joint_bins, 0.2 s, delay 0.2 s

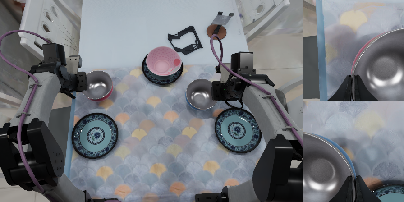R joints -5 99 68 -41 -6 -3, 379 -247 101, 33 8 -94, -1 -100 -8, 4. L joints 8 112 85 -45 7 6, 439 267 98, 32 -8 -94, 0 -100 9, 3. Camera 69 9 835, 37 -1 -93, -5 -100 -1

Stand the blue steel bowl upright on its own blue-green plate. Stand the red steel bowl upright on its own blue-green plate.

127 127 128 127 128 127 0 128 127 127 128 128 128 0
